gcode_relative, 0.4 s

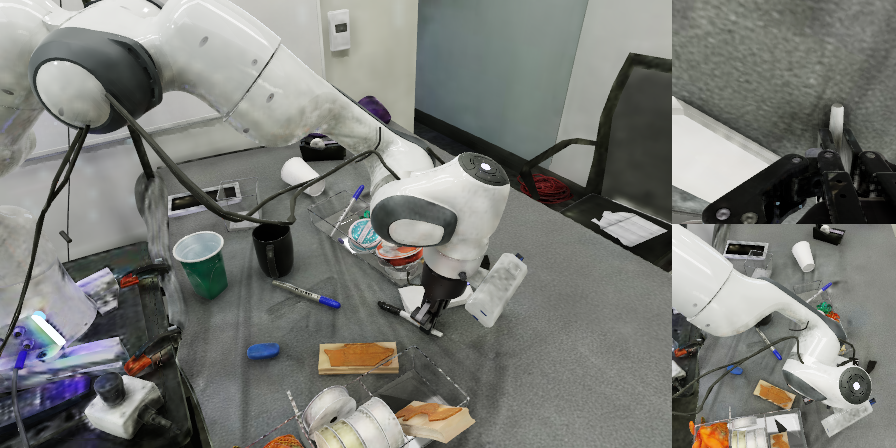R 602 -315 17, -6 16 -98, -93 -38 0, 10. Camera 246 -734 615, 34 75 -56, 89 -46 -7

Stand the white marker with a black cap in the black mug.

G91 G1 X-15.0 Y24.4 Z57.6 A-12.8 B-0.1 C-4.9 S0.0
